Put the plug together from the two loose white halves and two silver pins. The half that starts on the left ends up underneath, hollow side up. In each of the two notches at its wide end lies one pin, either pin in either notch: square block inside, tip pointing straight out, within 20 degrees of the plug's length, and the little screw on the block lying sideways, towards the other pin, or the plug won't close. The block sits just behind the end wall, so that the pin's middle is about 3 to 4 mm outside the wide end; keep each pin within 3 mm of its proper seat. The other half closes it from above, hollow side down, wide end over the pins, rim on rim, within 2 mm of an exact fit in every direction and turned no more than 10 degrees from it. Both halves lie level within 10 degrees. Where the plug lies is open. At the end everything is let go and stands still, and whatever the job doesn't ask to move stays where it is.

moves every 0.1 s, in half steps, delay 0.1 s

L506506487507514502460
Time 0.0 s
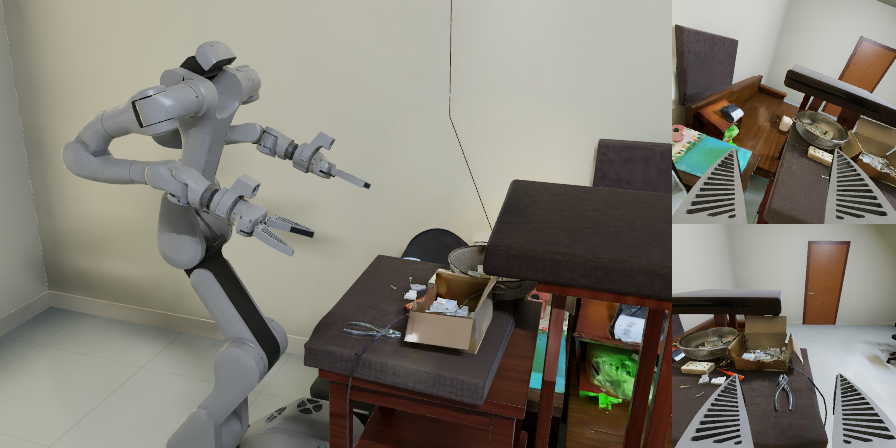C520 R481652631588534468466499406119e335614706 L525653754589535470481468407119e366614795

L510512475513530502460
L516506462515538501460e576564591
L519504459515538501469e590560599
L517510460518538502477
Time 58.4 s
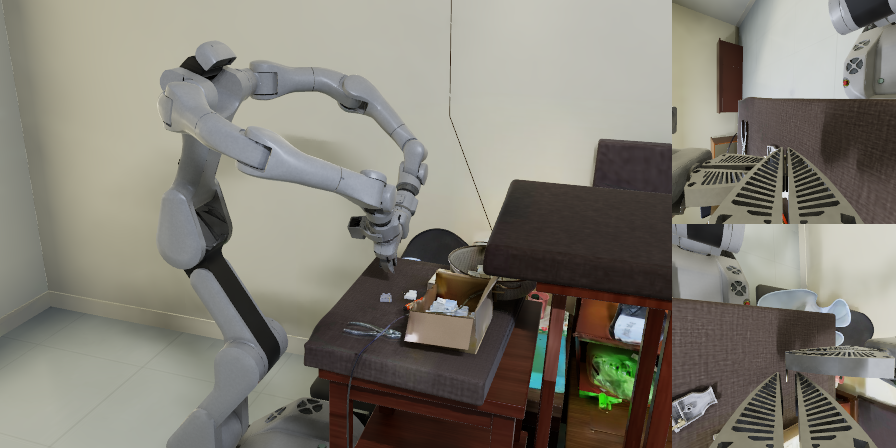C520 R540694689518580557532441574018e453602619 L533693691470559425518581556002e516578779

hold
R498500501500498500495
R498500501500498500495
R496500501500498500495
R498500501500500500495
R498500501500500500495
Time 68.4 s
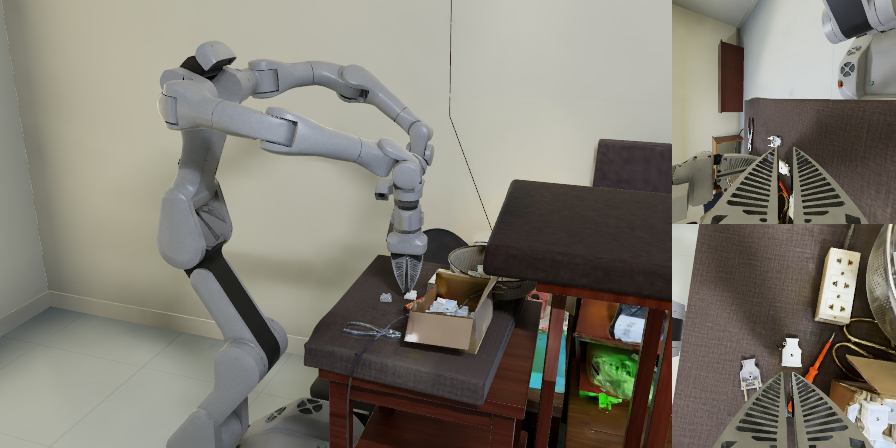C520 R548697661503599512597500474007e465593632 L539681706470559425518581556017e515571786

R517496505504502499500
R517496505
R506500504502502499500
R501502508
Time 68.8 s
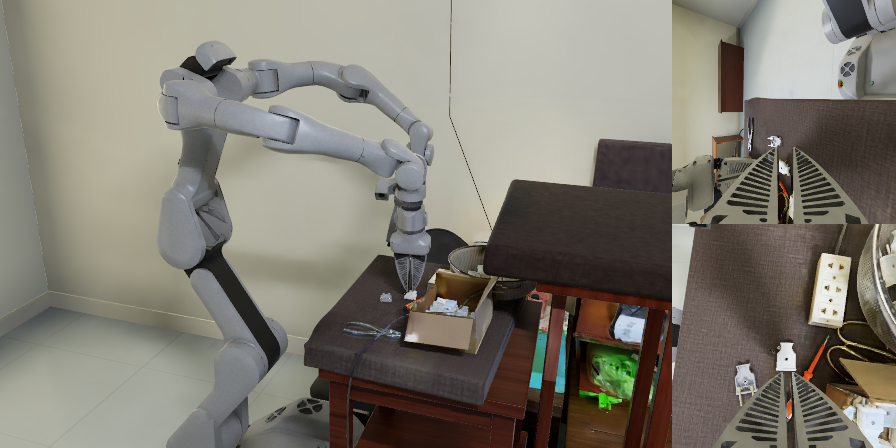C520 R550697661504599514596500473007e466593634 L539681706470559425518581556017e515571786

R499500504
hold
hold
hold
hold
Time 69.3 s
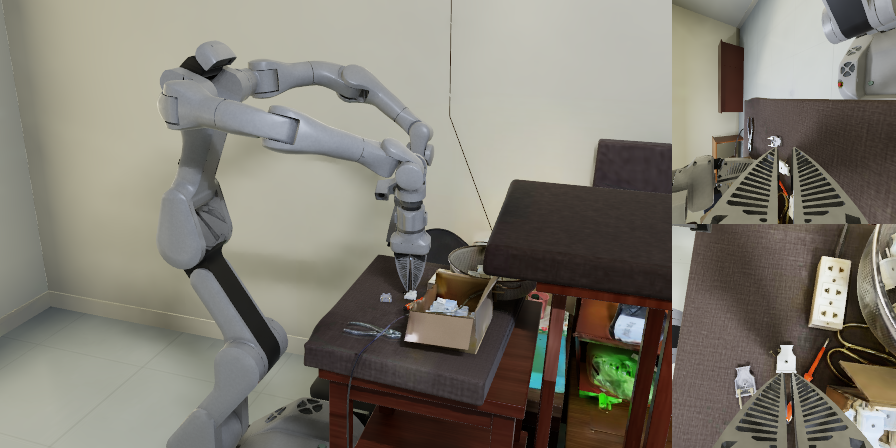C520 R550697662504599514596500473007e466593634 L539681706470559425518581556017e515571786

hold
R499504504503502501532
R501506508503502501532
R500506513502502499518
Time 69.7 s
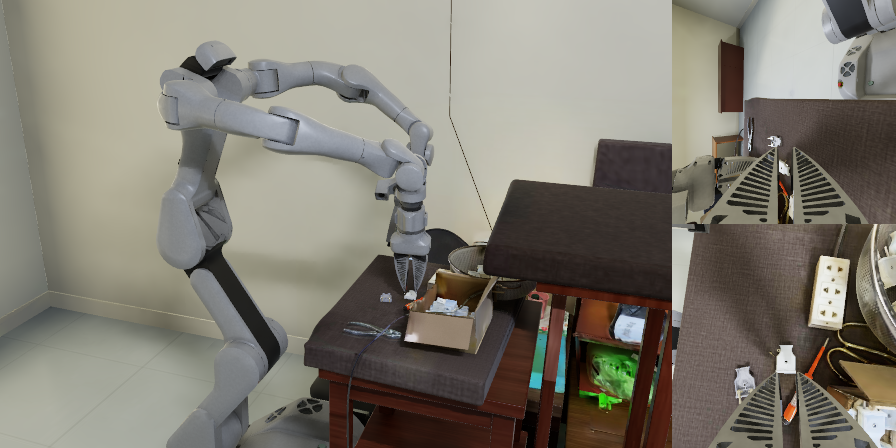C520 R551697662504599515596500472028e466593634 L539681706470559425518581556017e515571786

R502506516
R502506512500502500500
R502506512500504500500
R504506511
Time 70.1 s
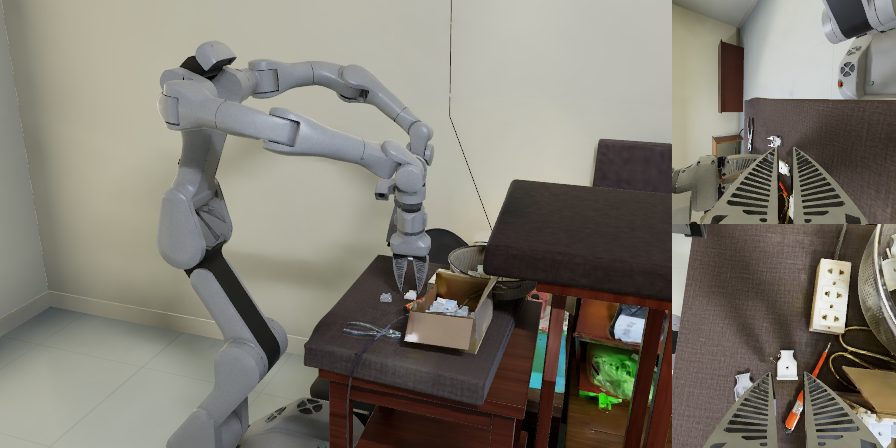C520 R551698664504599515596500471038e467594635 L539681706470559425518581556017e515571786

R503506514502502499500
R503506514
R500510506
R501512504
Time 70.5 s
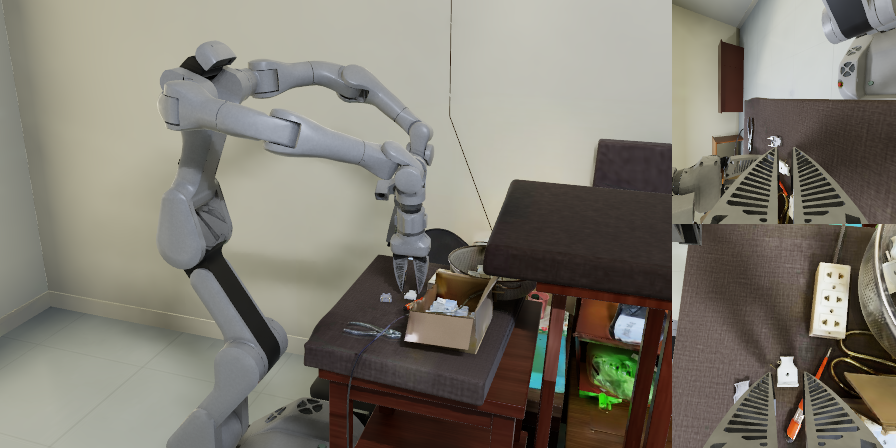C520 R551700666505599516595500469038e467595636 L539681706470559425518581556017e515571786

R501508502
R501508504
R503510503
R503510503
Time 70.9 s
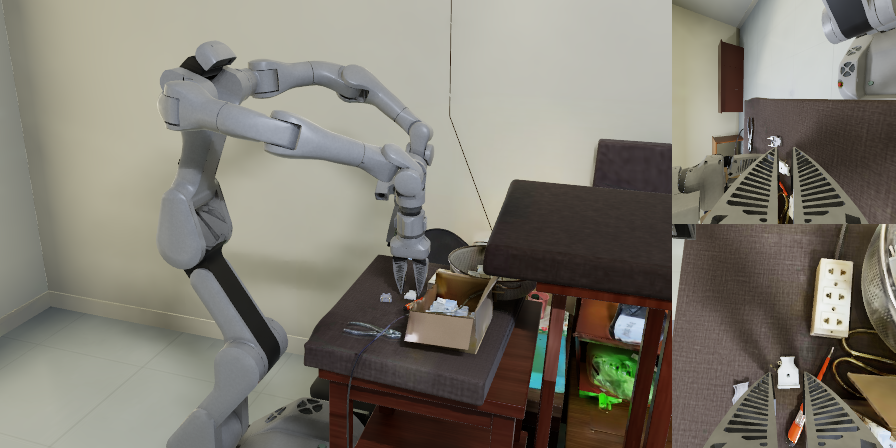C520 R551701666505599516595500468038e467596637 L539681706470559425518581556017e515571786

R503508501
R503508501
R503508501
R503506501
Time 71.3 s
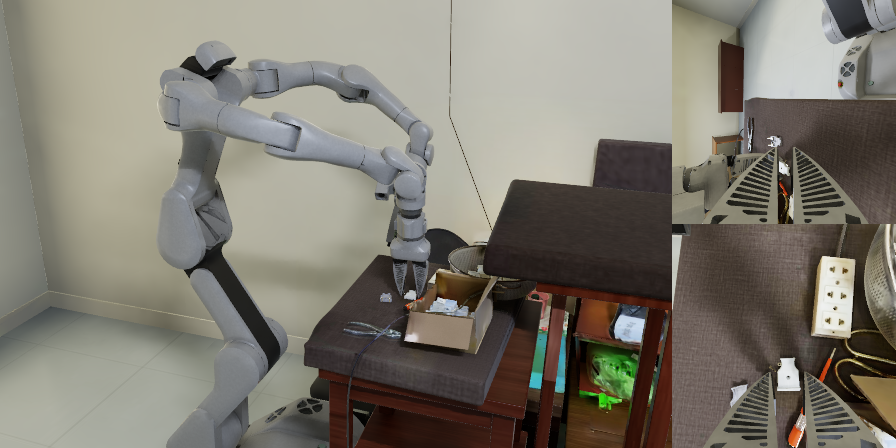C520 R551703666505599517595501468038e467597638 L539681706470559425518581556017e515571786

R502504499e503492501
Re503490501
R500500500500500500500
R500500500
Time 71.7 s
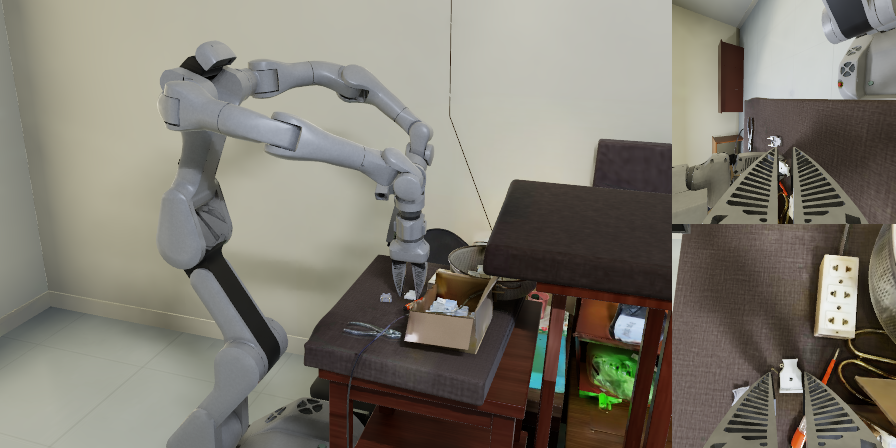C520 R550704667504598517595501468038e467597638 L539681706470559425518581556017e515571786

hold
hold
hold
hold
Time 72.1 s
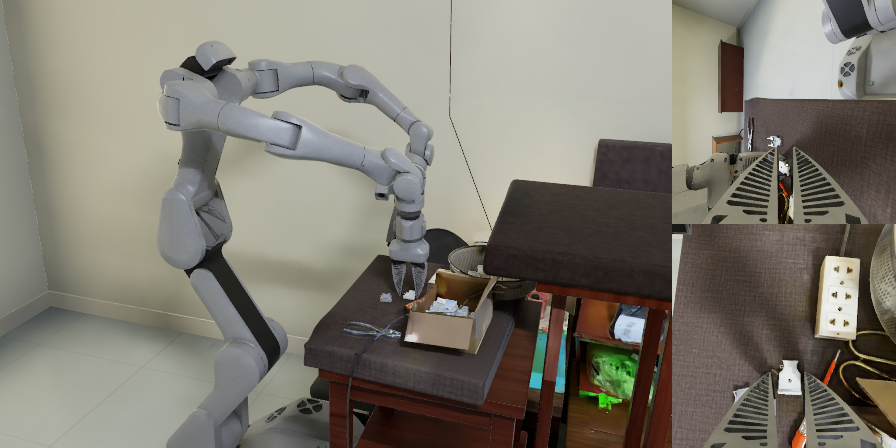C520 R550704667505598517595501468038e467597637 L539681706470559425518581556017e515571786

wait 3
R500498500
R500496500
R506498498
R509502495
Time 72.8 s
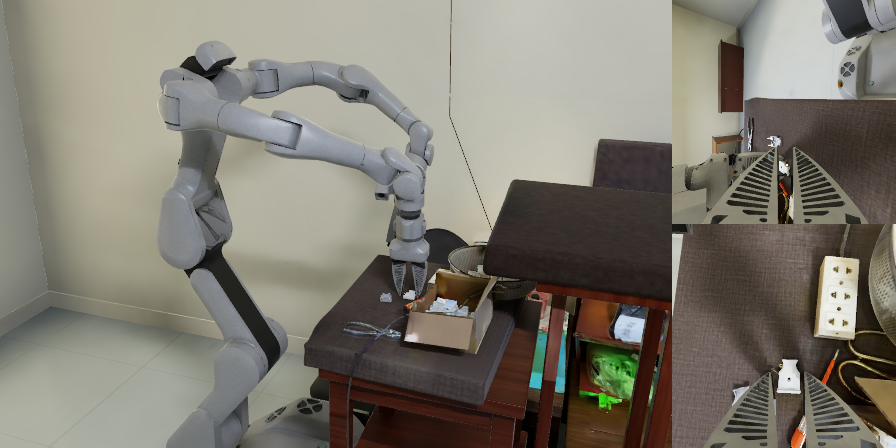C520 R551703667505598517595501468038e467596637 L539681706470559425518581556017e515571786

R504502499
R497504499
R497504499
R497504499
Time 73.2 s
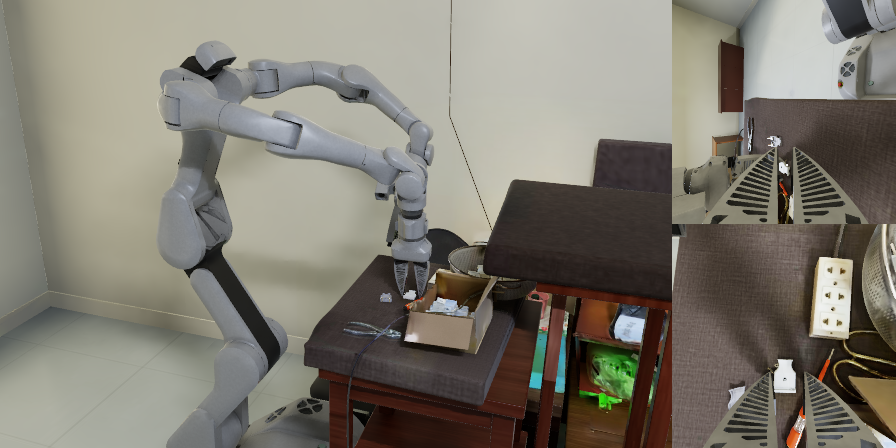C520 R552703666505598517595501468038e468597638 L539681706470559425518581556017e515571786

R497504499
R497504499
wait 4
R500500500499500498495
R500500500499500498495
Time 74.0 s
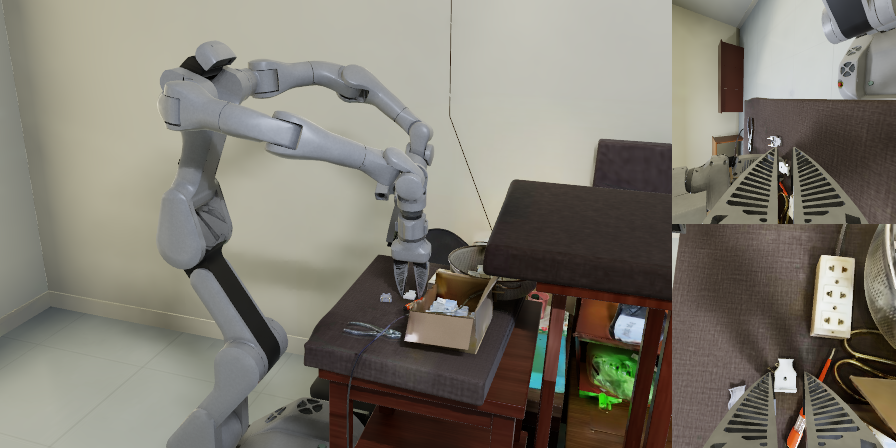C520 R552704667505598517595501468037e468597639 L539681706470559425518581556017e515571786

R499498498500500500495
R503496497500500500495
R503498501500500500495
R501500502500500500495
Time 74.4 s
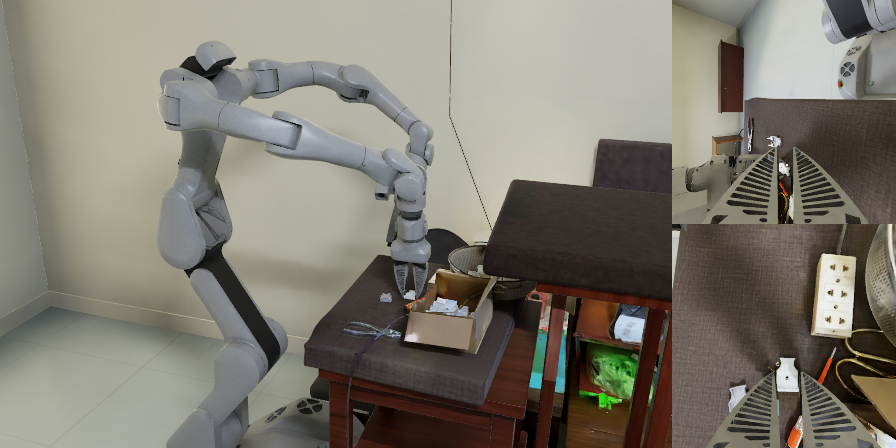C520 R551704666505598517595501468028e467597638 L539681706470559425518581556017e515571786

R500500500500500500495
R500500500500500500495
R500500500500500500495
R500500500500500500508
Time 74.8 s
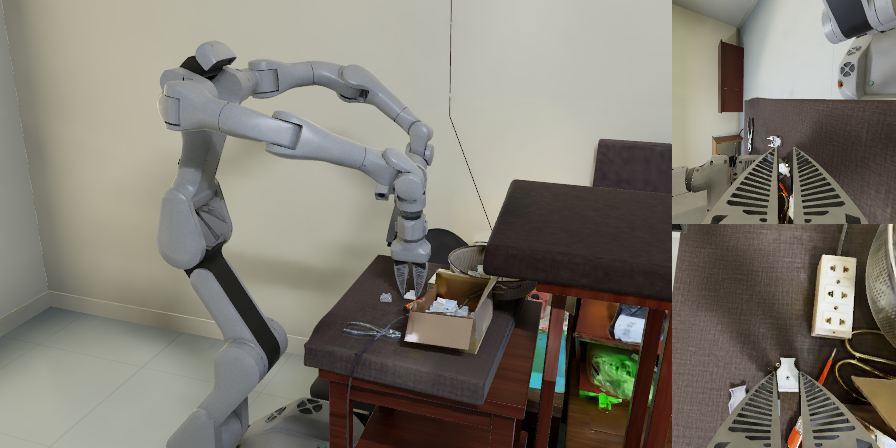C520 R551704666505598517595501468026e468597638 L539681706470559425518581556017e515571786

hold
hold
hold
R500478500
R500458500
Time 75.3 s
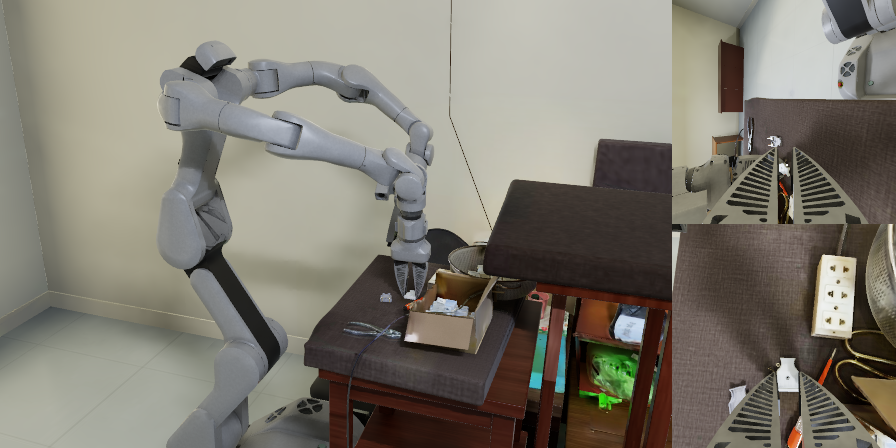C520 R551704666505598517595501468026e468597638 L539681706470559425518581556017e515571786

R472458487496492501500
R450470480496484501500
R453482477496486501500
R464488477496488499500
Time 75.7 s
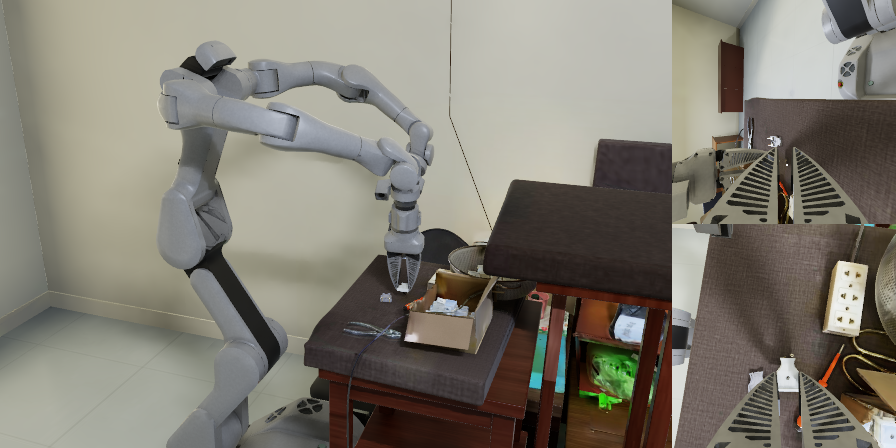C520 R545697665503599515597501476026e465590630 L539681706470559425518581556017e515571786

R468492482496488499500
R471494485497490499500
R479496489498492501500
R481498490498492501500
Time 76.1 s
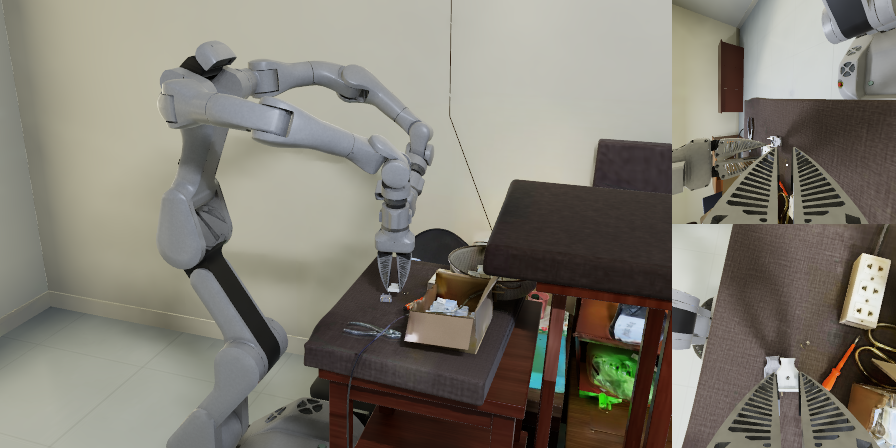C520 R539696661502599513598500483026e462586624 L539681706470559425518581556017e515571786

R485498493498494501500
R488496496500496500500
R490496495500496500500
R490498495498494501500
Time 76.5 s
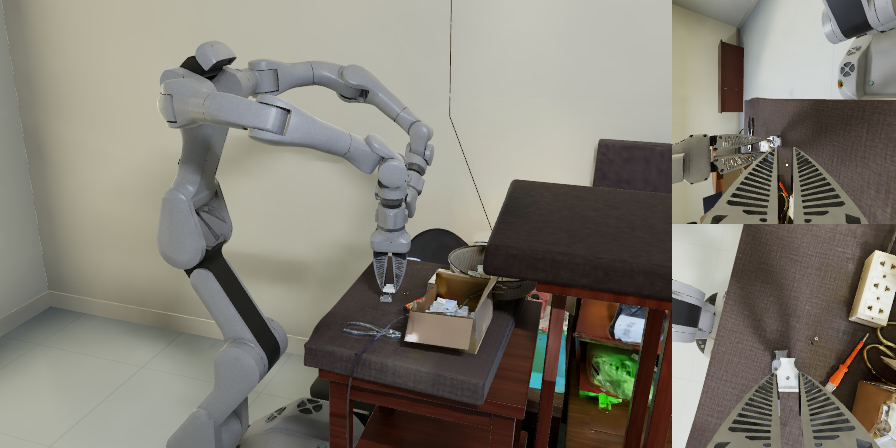C520 R536696660501599512599501486026e460585622 L539681706470559425518581556017e515571786

R490500495
R490498497
R495498498
hold
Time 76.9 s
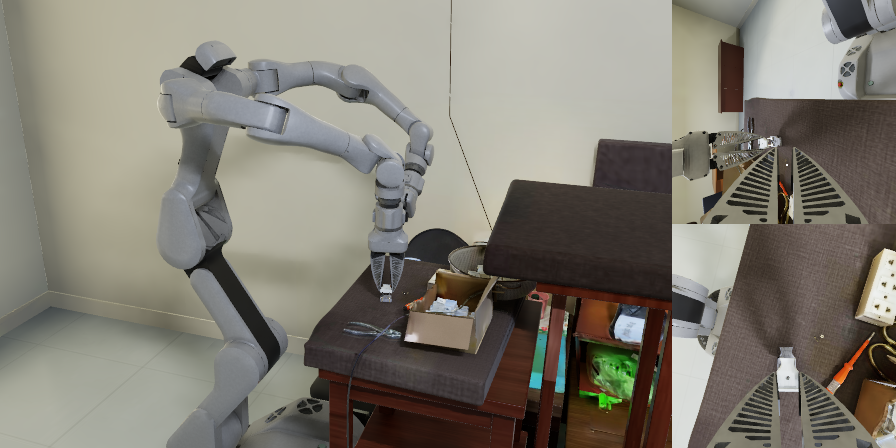C520 R534695659500599511599501488026e459584621 L539681706470559425518581556017e515571786

R500500500
hold
R500508506499498498500
R502514510
R498516511
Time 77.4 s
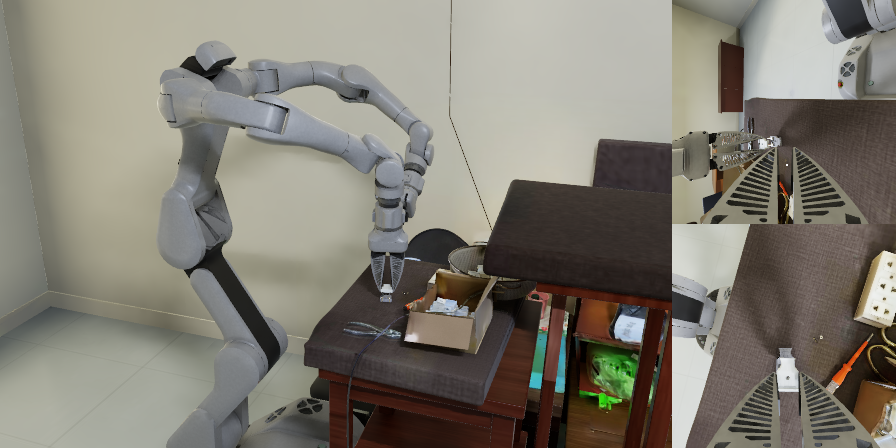C520 R534695659501599511599500489026e459584621 L539681706470559425518581556017e515571786

R497516510
R498516507
R500514506
R500512506
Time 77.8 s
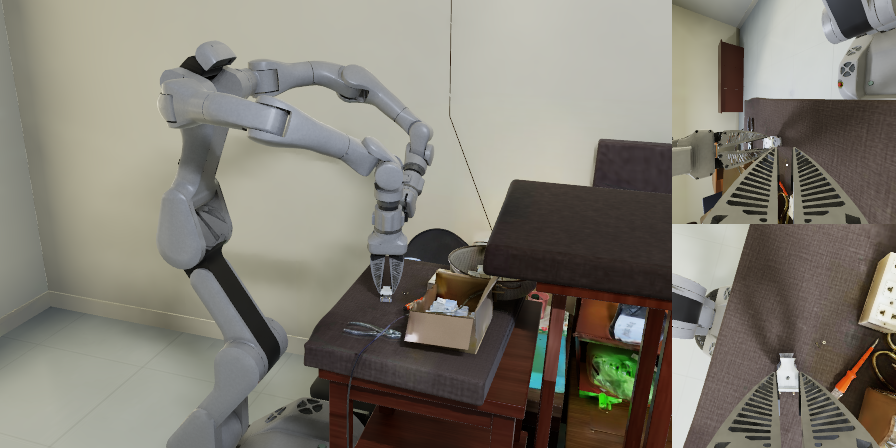C520 R534698661501599511599500490026e460586622 L539681706470559425518581556017e515571786

R499512504
R499514503
R500510500
R500506500
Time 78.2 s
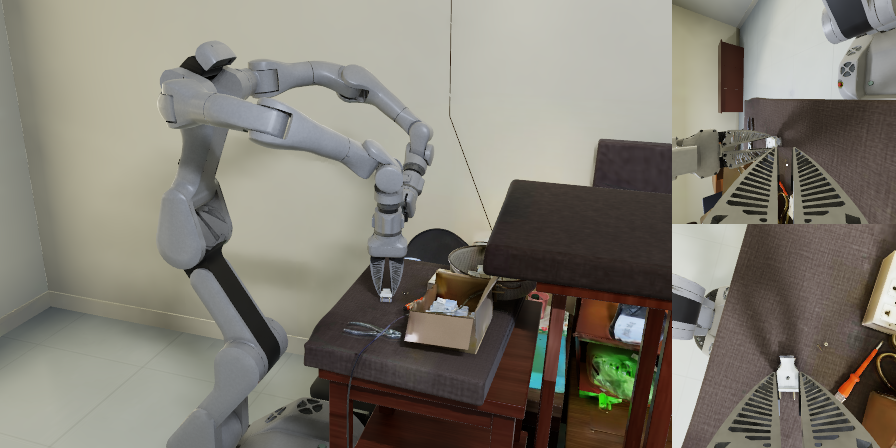C520 R534700662501599511599500490026e460587622 L539681706470559425518581556017e515571786

hold
hold
hold
hold
hold
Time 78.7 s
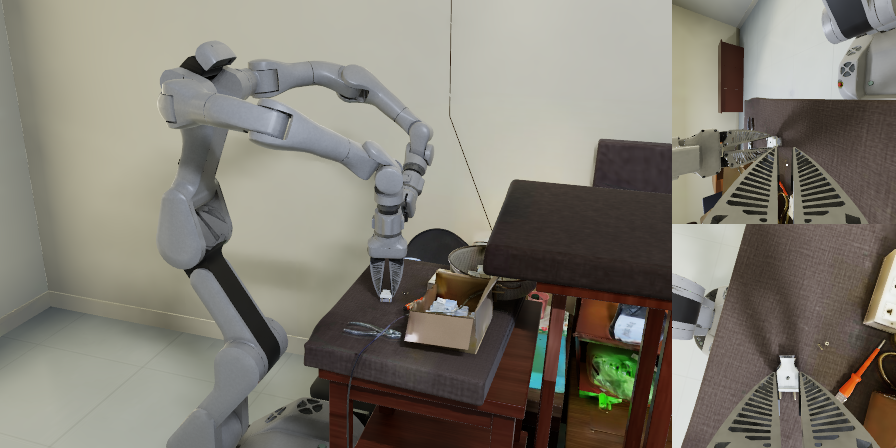C520 R534701662501599511599500489026e460587622 L539681706470559425518581556017e515571786

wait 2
R501500504500498500500
R500500506
R500500506
R499502503
R499502503
